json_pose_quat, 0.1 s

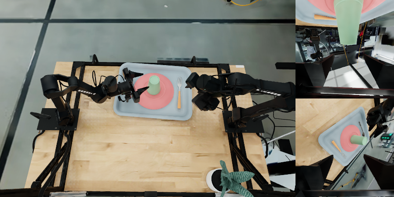R 78 -190 237, 32 43 -85, 51 68 53, 79. L 177 40 166, 39 -92 -8, 92 39 3, 77. Camera -305 26 1031, 40 -1 -91, 1 -100 1
{"right": {"position": [0.078, -0.190, 0.237], "rotation": [0.089, 0.303, 0.912, 0.263], "gripper": 0.079}, "left": {"position": [0.177, 0.040, 0.166], "rotation": [0.572, 0.414, 0.605, -0.367], "gripper": 0.077}}

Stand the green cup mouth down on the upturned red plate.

{"done": true}
